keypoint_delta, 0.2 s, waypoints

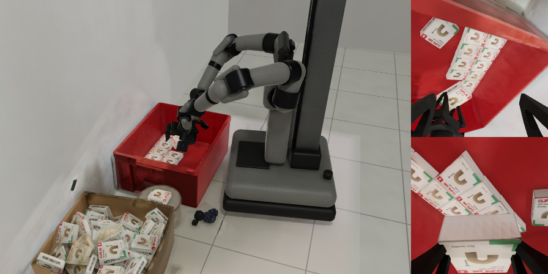R -113 1180 1711, -37 93 5, 46 23 -86, 58. L -128 1045 1493, -37 88 30, -93 -36 -11, 85. Camera 1354, 0 56 83, 100 0 0

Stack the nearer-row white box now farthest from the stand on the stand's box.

R498483482492498471497496508 L500497509497496511505502500
